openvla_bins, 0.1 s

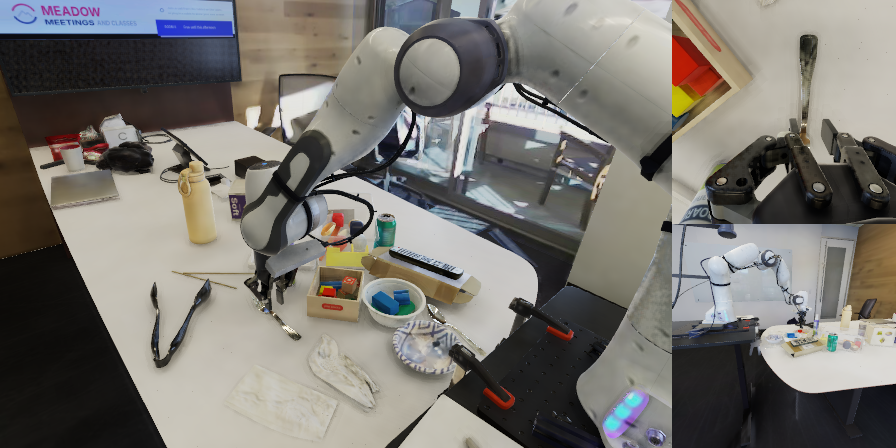R -148 187 921, -1 89 46, -73 30 -61, 30. Camera 648, 2 -89 -46

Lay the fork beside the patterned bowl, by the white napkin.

128 131 130 128 128 128 88
